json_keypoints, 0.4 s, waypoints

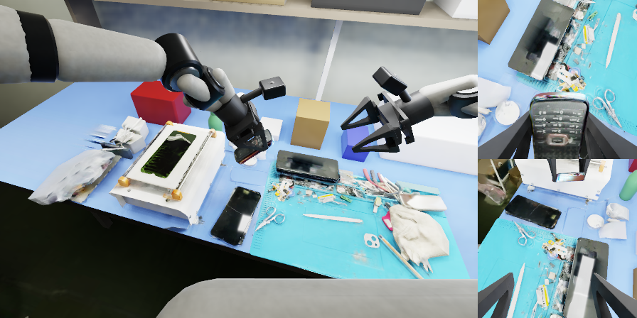R 446 -178 193, -1 81 -58, 100 1 0, 70. L 467 11 163, 7 -60 -80, -99 -16 3, 45. Base. Camera 65 60 511, 70 0 -71, 0 -100 0
{"right": {"points": [447.0, -275.0, 263.2, 401.2, -178.0, 193.3, 490.7, -177.2, 193.1]}, "left": {"points": [458.6, 82.9, 259.0, 435.1, 5.5, 164.5, 499.4, 16.2, 162.3]}, "base": [0.0, 0.0, 0.000]}

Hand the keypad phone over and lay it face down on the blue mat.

{"right": {"points": [435.7, -255.9, 214.3, 389.2, -140.1, 185.0, 479.6, -139.1, 185.0]}, "left": {"points": [443.5, 109.1, 243.6, 422.6, -1.5, 193.8, 477.3, 2.3, 192.5]}, "base": [0.0, 0.0, 0.001]}
